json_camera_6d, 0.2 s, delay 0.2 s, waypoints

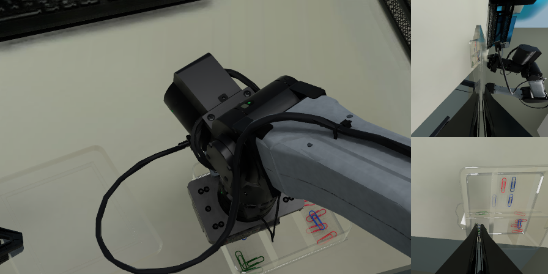R 36 92 693, -4 40 91, 93 -33 19, 7. L -196 105 615, 92 -8 38, 27 -59 -76, 8. Camera 707, -1 -48 -88
{"right": {"position": [0.036, 0.092, 0.693], "rotation": [-0.373, -0.856, 0.358, 0.927, -0.325, 0.188], "gripper": 0.007}, "left": {"position": [-0.196, 0.105, 0.615], "rotation": [-0.290, -0.802, 0.521, 0.266, -0.591, -0.762], "gripper": 0.008}}

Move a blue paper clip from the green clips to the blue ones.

{"right": {"position": [0.038, 0.086, 0.680], "rotation": [-0.363, -0.870, 0.332, 0.930, -0.316, 0.188], "gripper": 0.005}, "left": {"position": [-0.196, 0.105, 0.615], "rotation": [-0.292, -0.801, 0.522, 0.272, -0.593, -0.758], "gripper": 0.000}}
